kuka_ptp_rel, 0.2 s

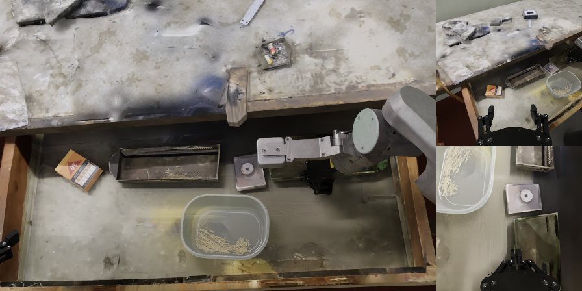R joints 43 25 -60 -85 -10 36 63, 421 -14 19, 7 43 -90, 99 7 10, 2. L joints 80 35 -84 -126 -58 30 -49, 261 425 259, 75 -32 -57, -39 -92 0, 70. Camera 145 1 845, 37 17 -91, 6 -99 -16

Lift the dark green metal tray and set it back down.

R: PTP_REL {A1 -0.01, A2 0.00, A3 -0.01, A4 -0.03, A5 -0.01, A6 0.09, A7 0.00}
R: GRIP(0.0)
